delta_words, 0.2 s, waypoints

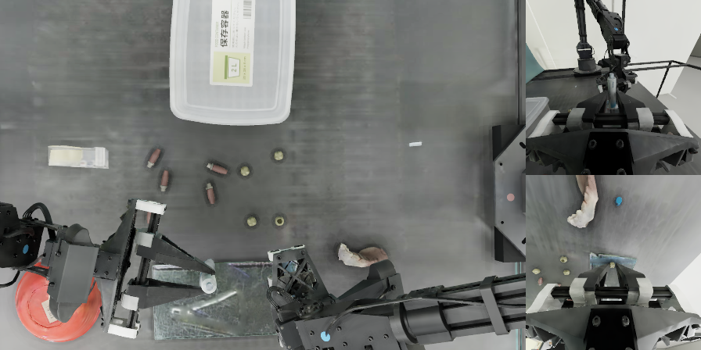R 103 837 -157, -2 100 -1, 19 -1 -98, 10. L -10 723 -112, 98 1 -21, -21 0 -98, 15. Camera 859, 8 100 1, 100 -8 0

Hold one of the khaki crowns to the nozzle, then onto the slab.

R open 14 L right 0 tipaway 0 close 15
